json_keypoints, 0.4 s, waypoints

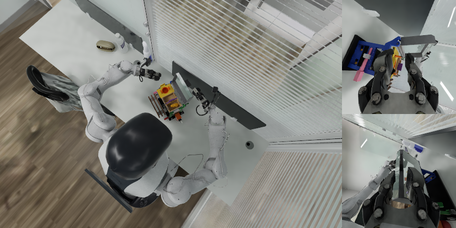R 553 25 300, 29 96 -4, 36 -15 -92, 25. L 504 309 212, 54 -78 -31, 19 -24 95, 24. Camera 139 -96 1312, 17 13 -98, 63 -77 1
{"right": {"points": [517.9, -89.6, 305.0, 545.0, 28.3, 321.2, 561.3, 21.7, 279.8]}, "left": {"points": [439.7, 403.6, 248.9, 508.4, 304.1, 232.6, 499.9, 314.8, 190.8]}}

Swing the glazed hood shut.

{"right": {"points": [532.9, -53.4, 303.4, 560.0, 64.4, 320.3, 575.8, 58.3, 279.2]}, "left": {"points": [439.8, 403.3, 248.9, 508.4, 303.9, 232.4, 500.1, 314.6, 190.8]}}
